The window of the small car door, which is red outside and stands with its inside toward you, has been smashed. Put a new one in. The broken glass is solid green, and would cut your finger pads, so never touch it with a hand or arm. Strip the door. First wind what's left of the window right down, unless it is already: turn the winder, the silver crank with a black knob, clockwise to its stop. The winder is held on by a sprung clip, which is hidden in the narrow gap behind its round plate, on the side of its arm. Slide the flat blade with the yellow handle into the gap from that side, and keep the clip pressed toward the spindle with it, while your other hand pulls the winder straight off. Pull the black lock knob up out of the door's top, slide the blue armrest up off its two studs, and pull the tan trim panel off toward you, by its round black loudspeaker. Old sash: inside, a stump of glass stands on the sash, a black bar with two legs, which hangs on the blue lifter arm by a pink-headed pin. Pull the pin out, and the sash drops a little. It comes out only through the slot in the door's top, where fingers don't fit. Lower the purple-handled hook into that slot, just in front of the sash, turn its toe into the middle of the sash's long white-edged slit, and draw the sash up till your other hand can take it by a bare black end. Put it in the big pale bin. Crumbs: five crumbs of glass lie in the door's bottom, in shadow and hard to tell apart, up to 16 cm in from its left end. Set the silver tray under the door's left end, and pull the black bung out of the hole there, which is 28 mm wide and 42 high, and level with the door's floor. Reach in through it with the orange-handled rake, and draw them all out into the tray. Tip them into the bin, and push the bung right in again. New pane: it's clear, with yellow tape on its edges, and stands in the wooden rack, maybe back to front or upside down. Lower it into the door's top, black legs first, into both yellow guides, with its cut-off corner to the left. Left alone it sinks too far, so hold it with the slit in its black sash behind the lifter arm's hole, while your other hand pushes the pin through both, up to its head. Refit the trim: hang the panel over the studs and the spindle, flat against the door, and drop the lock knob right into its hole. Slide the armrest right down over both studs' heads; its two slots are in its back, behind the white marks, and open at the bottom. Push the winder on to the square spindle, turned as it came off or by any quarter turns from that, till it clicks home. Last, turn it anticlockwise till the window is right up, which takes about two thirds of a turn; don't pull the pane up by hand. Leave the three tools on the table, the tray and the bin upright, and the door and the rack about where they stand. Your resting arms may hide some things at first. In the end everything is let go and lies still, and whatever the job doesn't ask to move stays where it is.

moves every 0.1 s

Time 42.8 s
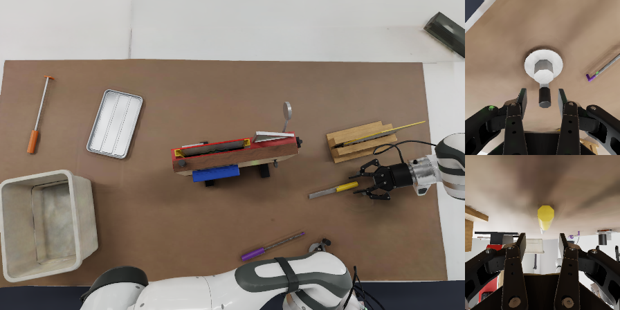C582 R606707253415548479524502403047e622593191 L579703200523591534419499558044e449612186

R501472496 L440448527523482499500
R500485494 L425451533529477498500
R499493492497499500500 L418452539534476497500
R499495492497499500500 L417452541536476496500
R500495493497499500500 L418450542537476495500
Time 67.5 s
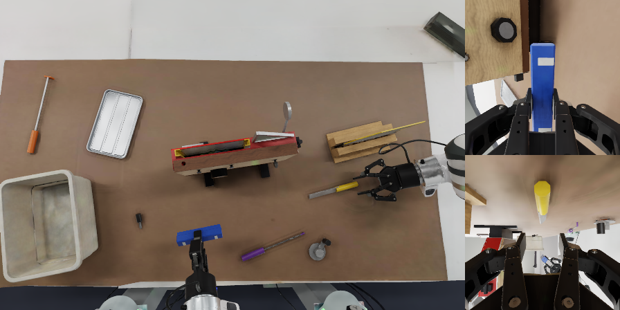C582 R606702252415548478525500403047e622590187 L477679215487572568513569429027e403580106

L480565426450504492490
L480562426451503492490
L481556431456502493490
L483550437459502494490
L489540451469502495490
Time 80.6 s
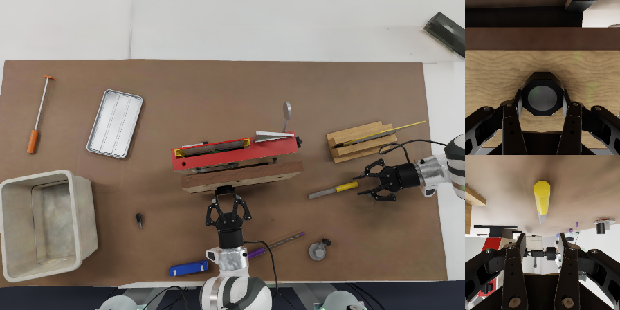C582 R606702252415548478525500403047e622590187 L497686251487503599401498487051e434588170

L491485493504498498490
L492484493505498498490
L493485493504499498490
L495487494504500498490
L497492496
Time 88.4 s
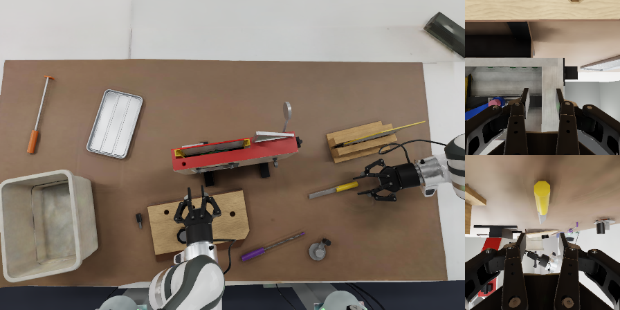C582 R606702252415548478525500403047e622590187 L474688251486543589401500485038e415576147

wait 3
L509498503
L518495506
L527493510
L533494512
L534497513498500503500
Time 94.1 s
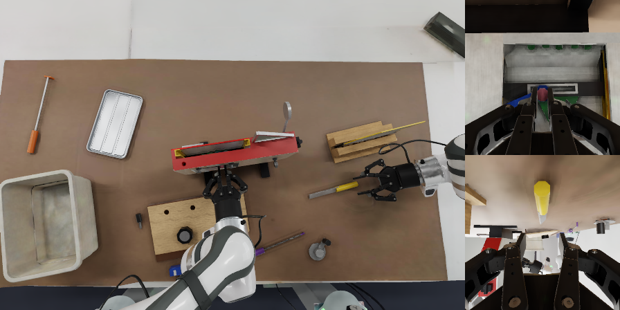C582 R606702252415548478525500403047e622590187 L495683268486543589401500485016e423581163

L502501488
L502501488
L502501488
L502501488
L502501488
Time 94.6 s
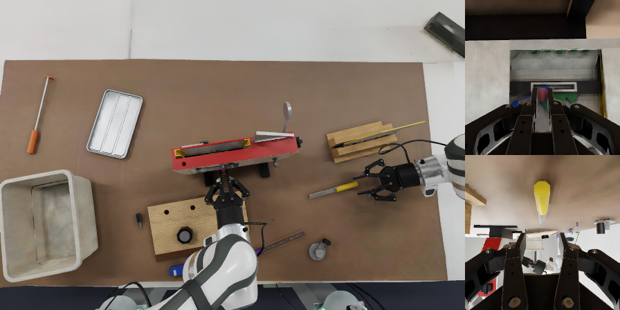C582 R606702252415548478525500403047e622590187 L497683262488543589401499487016e423580161

L499499490
L495496485
L494493478502497499490
L490492471502495499490
L486492466501493499490
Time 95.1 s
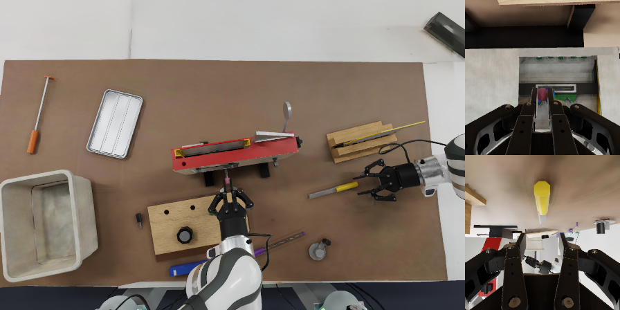C582 R606702252415548478525500403047e622590187 L499683256488545589401499487016e423580158

L470498462500485498490
L457504460499478497490
L442510454498470495490
L434515449497464494490
L430517445496461493490
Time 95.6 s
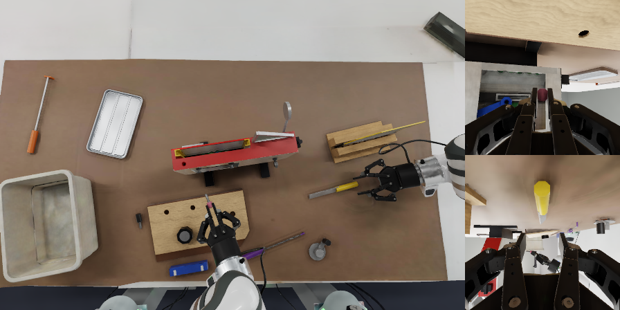C582 R606702252415548478525500403047e622590187 L483687235463552577410500456016e421577150

L429518443496460493490
L429518443497460493490
L428517443497460494490
L428517443498462495490
L429516443498465495490
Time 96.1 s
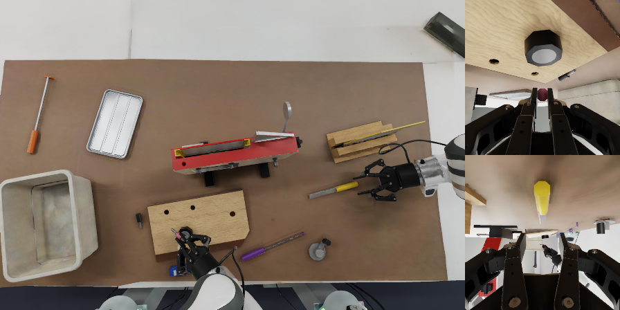C582 R606702252415548478525500403047e622590187 L462695213438561549438499421016e419576145

L428516443500471496490
L427516444501477497490
L429515446503485498490
L433515448504492498490
L445513459505496498490
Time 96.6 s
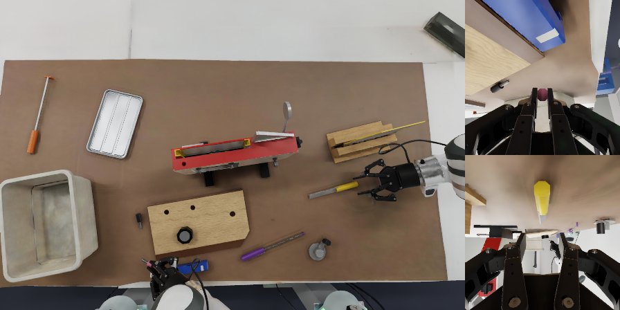C582 R606702252415548478525500403047e622590187 L436703188428564526462495408016e410574131

L455510468506498498490
L470511481506499497490
L481515489505499498490
L490518496504498498490
L495521498503497499490
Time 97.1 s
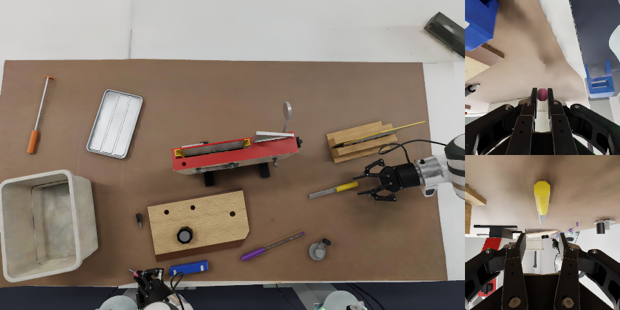C582 R606702252415548478525500403047e622590187 L427707181429565528462499408016e403575122

L498519499502498499490
L499517501
L499516502
L499515504503498501490
L499512505503499502490
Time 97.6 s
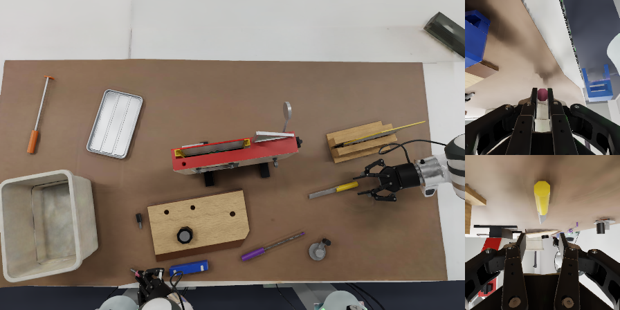C582 R606702252415548478525500403047e622590187 L426711180430566527463499407016e405575124

L499509505503499502490
L500507505502499501522
L501505505503499501522
L501504506503500501522
L501504506503500501514
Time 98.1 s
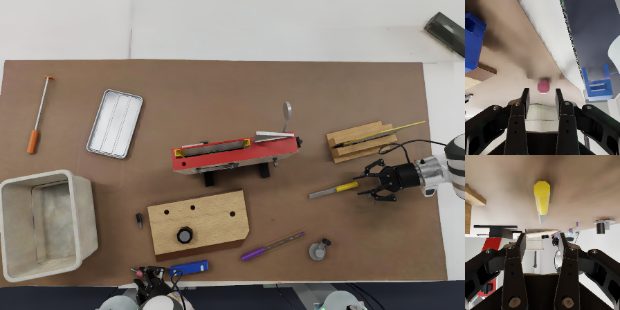C582 R606702252415548478525500403047e622590187 L426712180429565528463499407037e407575126

L501504504
L502504502
L502503501
L502501501
hold
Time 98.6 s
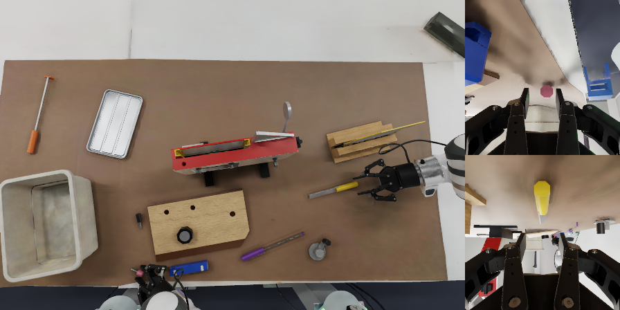C582 R606702252415548478525500403047e622590187 L426714181429564528463500407038e409574129

hold
L499498501
L499498501
L499498501
L499498500
L499498500
L499498500
L499498500
L499498500
L499498500
L499498500
L499498500
L499498500
L499498500
L498498500
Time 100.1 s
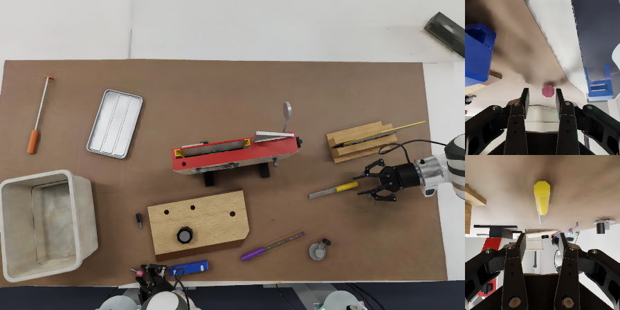C582 R606702252415548478525500403047e622590187 L427714181429564529463501407038e409574129

L498499499
L498500499
L498500499
hold
hold
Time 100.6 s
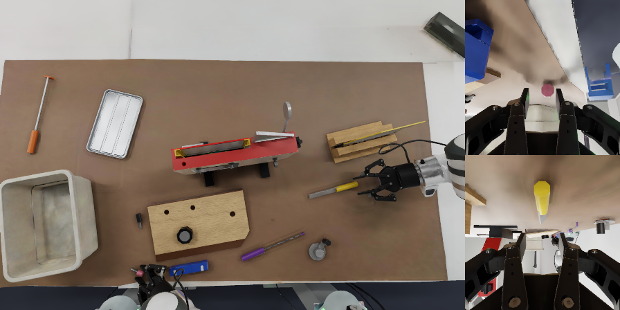C582 R606702252415548478525500403047e622590187 L426713181429564529463501407038e408575128

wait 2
R500498486500491499500 L501487499
R500497473501482499500 L501474499
R498492451502467499500 L504459506504493494500
R496488436503457499500 L508447514508486488500
R495485426504449498500 L512448527515475480500
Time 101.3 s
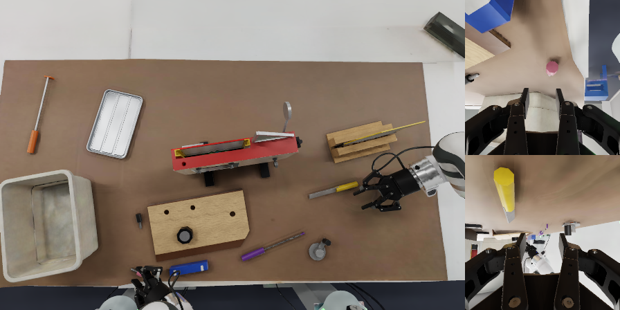C582 R607701237428551453555500416047e619588185 L426703183429565528470508405038e402576120

R495484421504445498500 L513452536520467474500
R494483417504443498500 L513460542524461471500
R495482414503443498500 L512465544525457470500
R485485423504443499500 L515469546525456469500
R475488434505443500500 L517471547525455469500
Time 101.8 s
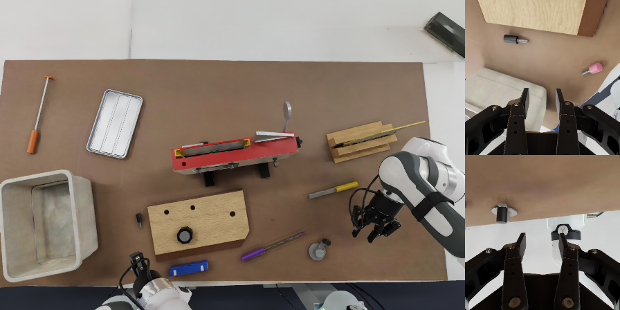C582 R606697211473555421595499468047e609581176 L430688197441578522516538409038e394580106

R456496455506443502500 L518471548524453470500
R441502471506442502500 L518470549522452471500
R432505484506441502500 L518469550520450471500
R428508491505441502500 L517468551517449472500
R427508496504441503500 L517469552515448472500
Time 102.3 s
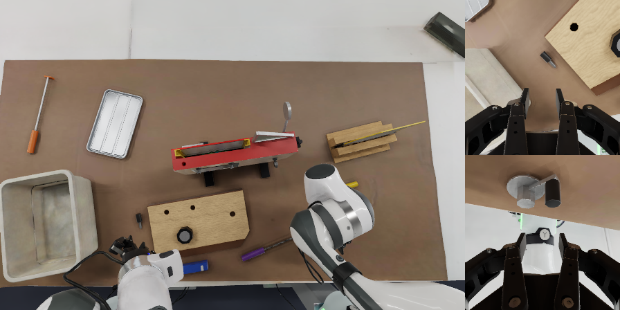C582 R583697198532562428591500541047e596576163 L434676213460590519575544450038e398581104

R427508498502442504500 L517470554512447473500
R425509501501442504500 L518472556509446473500
R421509504499443504500 L519473558507446473500
R417511505498443504500 L519474560504445474500
R414513505497443504500 L519474562502445475500
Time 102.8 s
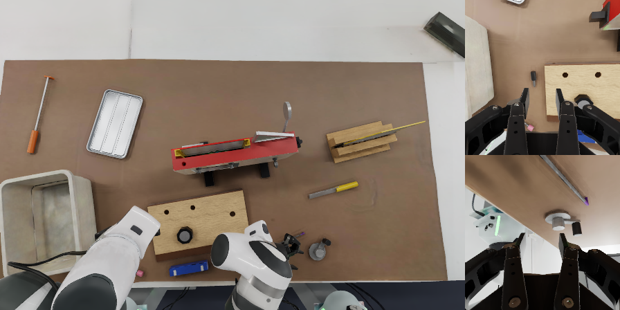C582 R552698195570568480530497595047e584577158 L440661230483597515597514521038e405578110

R414514504496445503500 L518474563499444476500
R416514503496447503500 L517474563496443476500
R428513502496456502500 L515473561492443477500
R440512502496465501500 L514472561490443477500
R461509504496479500500 L514472562488444478500
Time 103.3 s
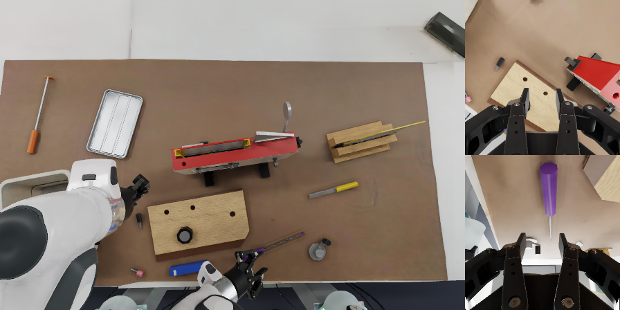C582 R527701193566571524469497595047e576580158 L445648247503600509562491578038e408575125

R477507506496489499500 L513472563486444478500
R487506506496496499500 L512473562485446478500
R491505506497498499500 L511474561485448478500
R492505505497499499500 L508479554487456481500
R492505505497500499500 L505484547489463484500
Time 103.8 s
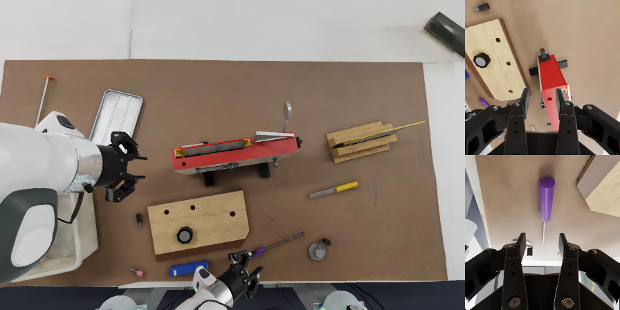C582 R524702194564571528463498593047e574581159 L451637263524597506503493600038e408574141

R493505504 L501492535492475489500
R496504503 L499497525494484493500
R499502502 L496501518495491496500
R502499501 L495503515496494496500
R503497500 L495504515496495497500
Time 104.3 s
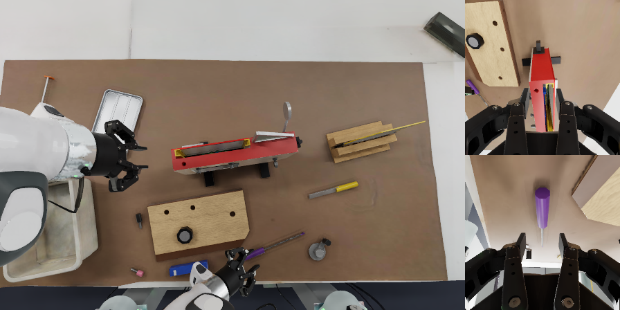C582 R522704195565572525464501593047e572583162 L452634267528596506489497599038e407574146

R502496500 L495505515496495497500
R502496499 L495505514497496497500
R502497499 L497504511498497498500
R502497499 L499502506
R501497499
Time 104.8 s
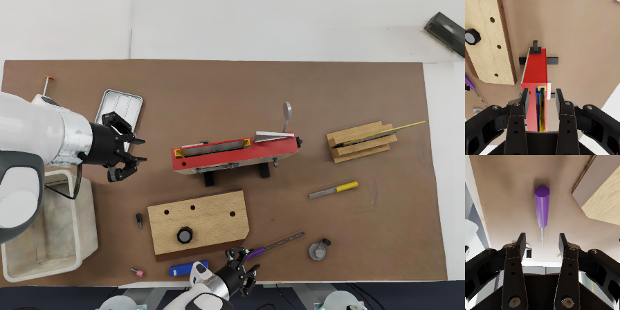C582 R522704195566571525464501593047e572583162 L450636271531595504484500599038e406575150

R501497499 L501497498
R501497499 L501497496
R501497499 L501498496
R502497499 L501500496
R502498499 L500500496
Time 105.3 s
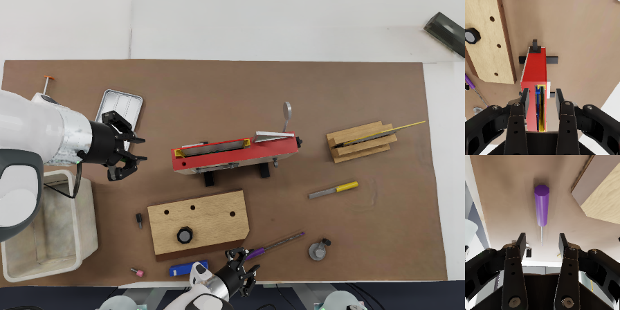C582 R522703195565571525464500593047e572583162 L451636271531595504484500599038e406575151

R502499499 L500500496
R502501499 L499500496
R502502499 L499501497
R501502499 L499502497
L499503498
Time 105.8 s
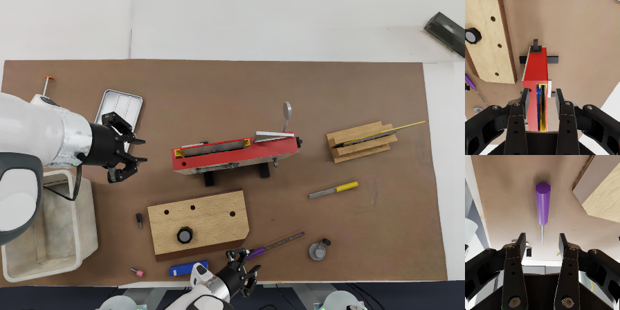C582 R522703195566571526463500593047e573582161 L451635271530595505485500599038e406575150

L499502499
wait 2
L500500502
L500500502
L500500502
L500500502
L500500502
L500500502
hold
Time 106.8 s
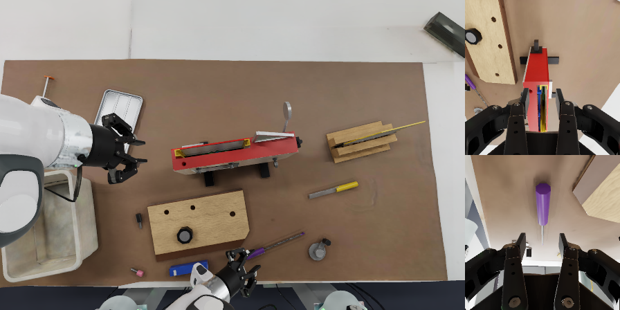C582 R522703195565571526463500593047e573582162 L451636270530595505484500599038e407575149

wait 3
R500508500
R499516499
R500520499500501499500
R500524500
R499526501
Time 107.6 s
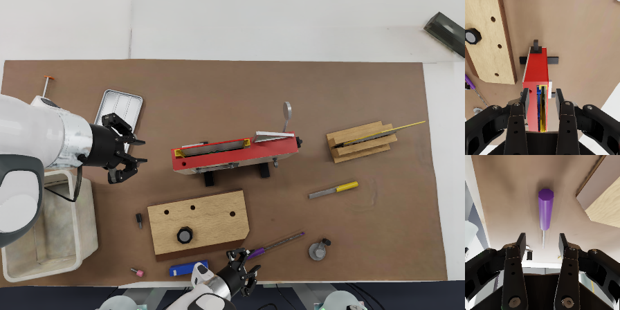C582 R523706194565572525463501593047e572583162 L451636270530595505484500599038e407575149

R497527502
R497524502
R496522502
R496519502
R496517503
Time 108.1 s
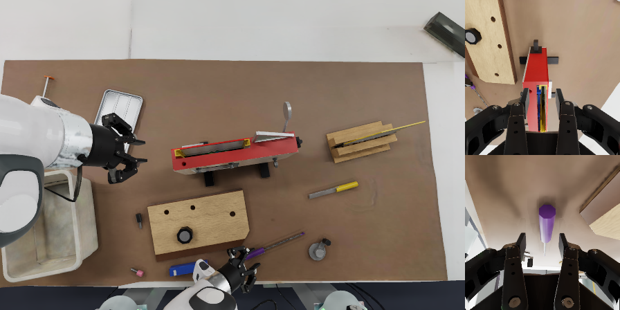C582 R523712194566572524464502593047e570585166 L451636270530595505484500599038e407575149

R495514503
R495511503
R495509502
R495508502
R495508503
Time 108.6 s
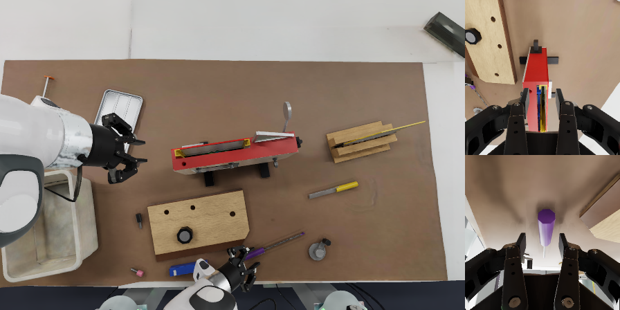C582 R523713194566571525464501593047e569586166 L451636270530595505484500599038e407575149

R495507502
R496506501501501500460
R497503501501501500460
R498500501500501500460
R500498501500500500471
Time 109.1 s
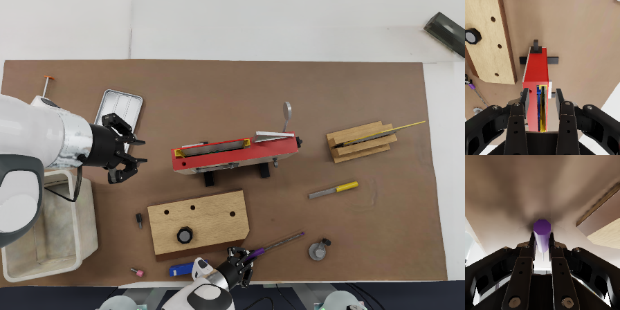C582 R522715194566571525464500593018e567588168 L451636270530595505484500599038e407575149

R501498500500500500481
R502498500500500500481
R502498500500500500481
R502498500
R502498500
R502498500
R502498500
R502489500
R502481500
R502469500
R502459499
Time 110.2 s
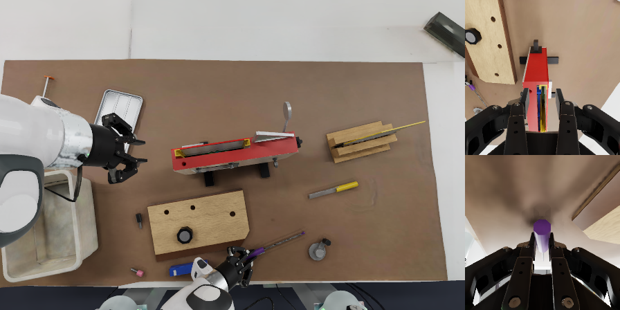C582 R521713195566571526465499594018e568587167 L451636270530595505484500599038e407575149

R502457497
R503459496
R504471495
R505483495
R505492495497500499490
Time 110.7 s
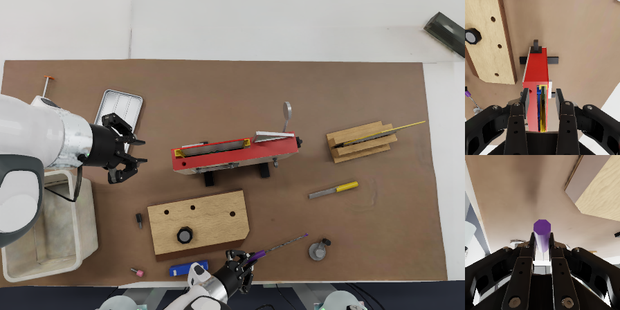C582 R520702196565571528464497593018e572583161 L451636270530595505484500599038e407575149

R506496495497500499490
R506497495497501499490
R505497495497501499490
R505497495497500499490
R503497497
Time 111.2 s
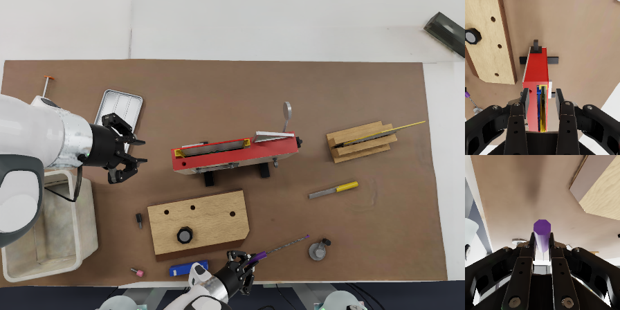C582 R521701195566571525464500593018e572582161 L451636270530595505484500599038e407575149

R502498498
R502498499
R501498500
hold
hold
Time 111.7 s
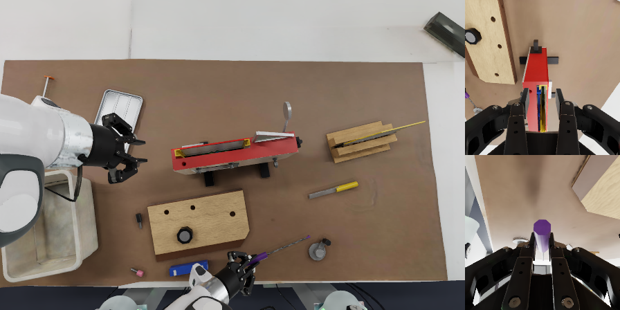C582 R522701194566571525464500593018e573582161 L451636270530595505484500599038e407575149

hold
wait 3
R497490507 L499501501
R494480514 L498502501
R488460527 L498502500
R483444536 L498501500
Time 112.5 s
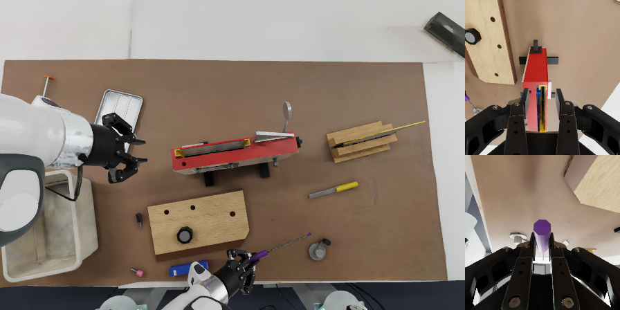C582 R521695198566571526463500593018e574581160 L451636271530595505484500599038e406575149

R479433544500501501490
R477428548500502502490
R477428549501503507490
R476430550501503512490
R477431551502505520490
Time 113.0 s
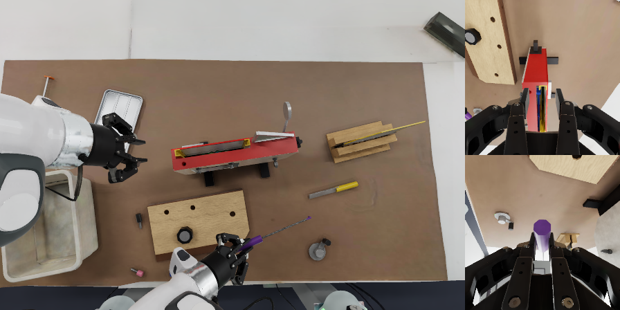C582 R513668215560576525465496594018e579579158 L451636271530595505484500599038e406575149

R478431550502506526490
R477430550503507533490
R477429551505508538490
R478429551505509541490
R479429551505509541490
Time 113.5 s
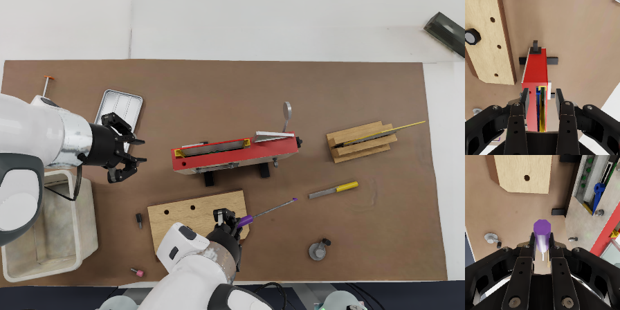C582 R504641231524594523479482596018e588575150 L450636271530595505484500599038e406575149

R479430552503509541490
R478431552502510541490
R477433555499510541490
R477434557496511541490
R477439564492510541490
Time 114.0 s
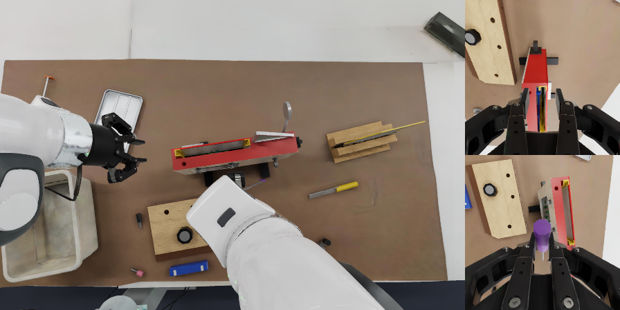C582 R497616246478595523500477597018e594573145 L450636271530595505484500599038e406575149

R476444570490510541490
R476456574489508537490
R475469576489507533490
R477490566490505526490
R479505556492504520490
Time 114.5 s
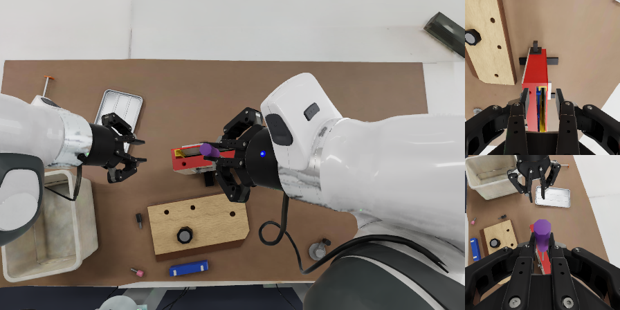C582 R491597267437576515517495598018e593575156 L450636271530595505484500599038e406575149

R484519539495502512490
R488526526497502507490
R492521517498501504490
R495515512498502502490
R496511509
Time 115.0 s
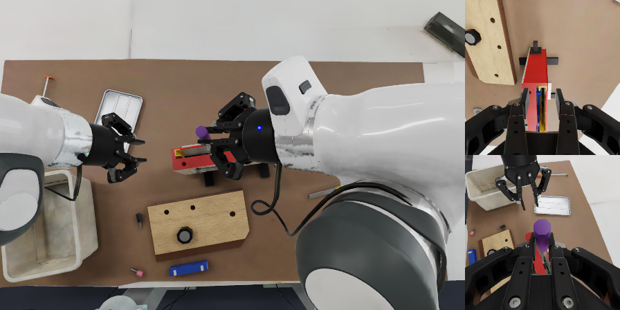C582 R488602273432572513518499598018e592577162 L450636271530595505484500599038e406575149

R497509509
R497508509
R497508509
R497508509
R497507508
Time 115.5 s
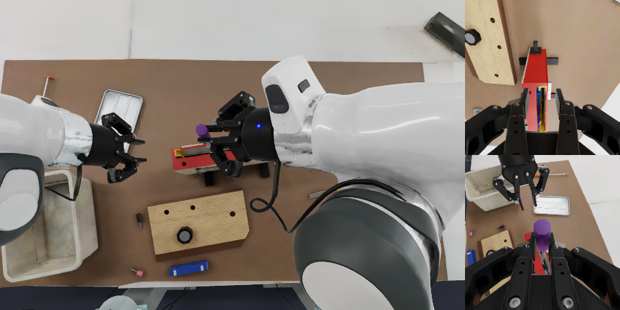C582 R488603274431571514519499598018e592577162 L450636271530595505484500599038e406575149

R497504505
R498501503
R498497501
R498495500
R498496500
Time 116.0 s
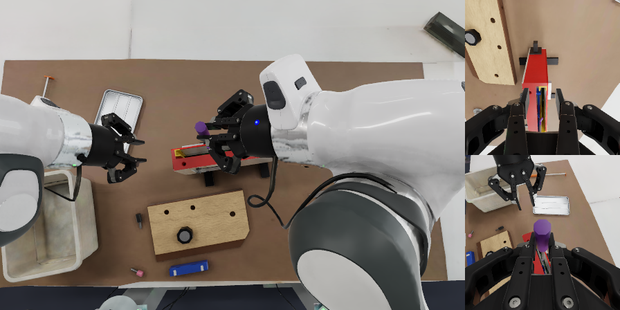C582 R487604276431571514520500598018e592577163 L450636271530595505484500599038e406575149

R499498500
hold
hold
hold
R500507500
R500514499501500500490
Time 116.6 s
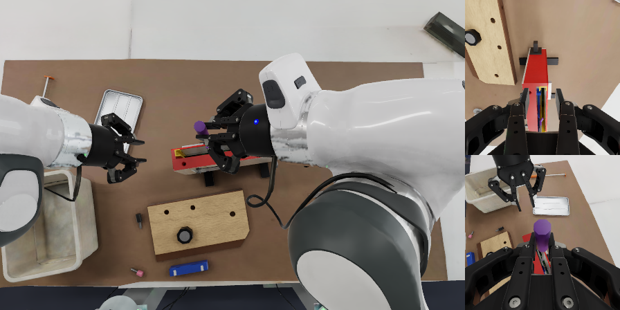C582 R487604276431571514520500598018e591577164 L450636270530595505484500599038e406575149

R500519499
R500523499502500501490
R501525498502501501490
R502525499502502501490
R502526501498506499490
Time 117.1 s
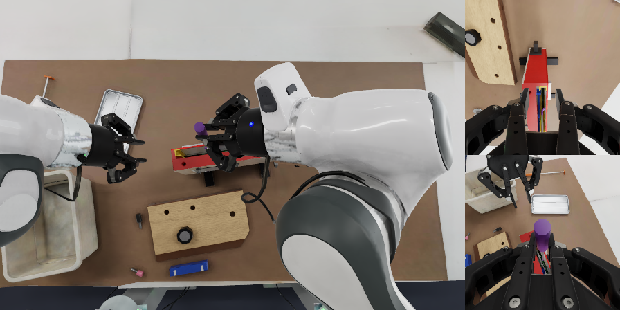C582 R486612277431571515523501597018e591578164 L450636270530595505484500599038e406575149

R502527503495510498490
R501527506492514497490
R501528510490516496490
R501529511491521494490
R502528511492525494490
